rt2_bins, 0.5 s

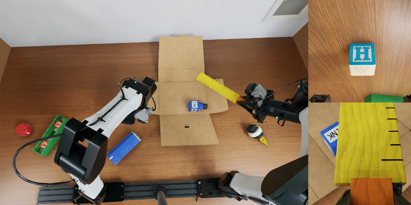R 300 -312 192, 52 59 -62, 76 -65 1, 20. L 297 158 88, 4 49 -87, -99 13 2, 51. Camera 68 20 797, 37 -1 -93, -4 -100 -1

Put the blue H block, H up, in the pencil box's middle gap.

0 128 128 128 128 128 128 215 132 148 104 131 125 131 123
